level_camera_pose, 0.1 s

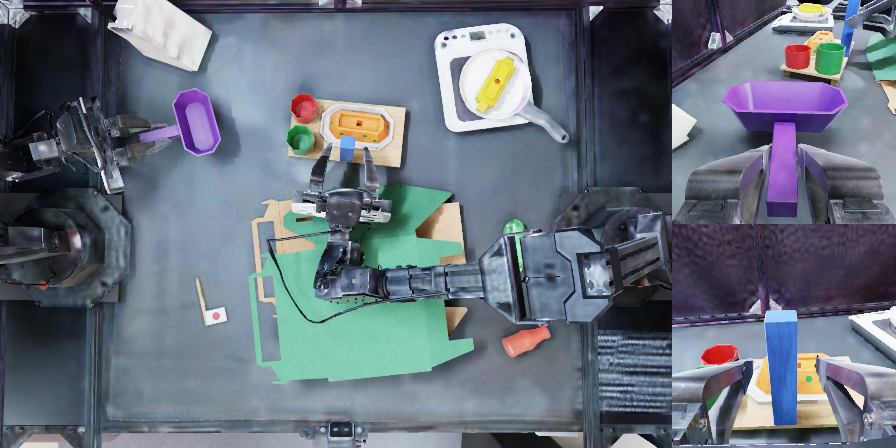R 14 761 149, 11 19 98, 99 3 -12, 49. L -292 795 186, 90 33 28, 30 0 -95, 17. Camera 852, -1 100 4, 100 1 0
R504690287511519598599503488049 L427699296590533528530500405017

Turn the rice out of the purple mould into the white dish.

R503690287511519598599503488050 L427702296590533528530500405000
